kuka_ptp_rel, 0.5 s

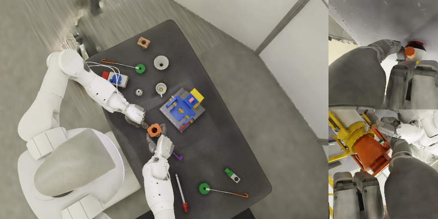R joints 100 -47 -39 118 -61 -31 -19, 375 1 135, -6 67 -74, -100 -3 6, 67, tips -56 -59 199, -55 -139 198, -23 -77 97, -4 -81 91, 15 -88 82. L joints 88 -49 -48 105 -102 -38 -5, 327 63 34, 1 -52 -85, 82 -48 31, 0, tips -36 94 188, -38 99 189, -21 75 100, -1 76 94, 18 83 84. Camera 385 -87 1322, 8 14 -99, 87 -50 0

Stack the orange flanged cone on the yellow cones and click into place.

R: PTP_REL {A1 0.06, A2 1.35, A3 -1.63, A4 -1.01, A5 0.60, A6 -1.59, A7 1.05}
R: GRIP(23.8)
